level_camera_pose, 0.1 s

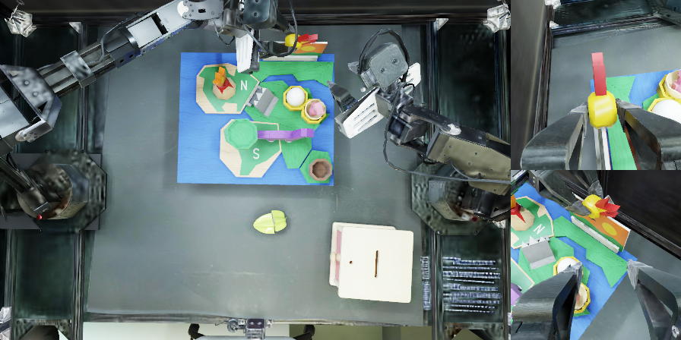R 142 620 201, -51 58 64, 78 -1 63, 41. L 55 669 289, 88 48 -1, -5 6 -100, 23. Camera 861, -2 100 5, 100 2 0
R535655300449558564578499563041 L514667322588548499495506400023

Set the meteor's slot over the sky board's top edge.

L514667322588548499495506400036
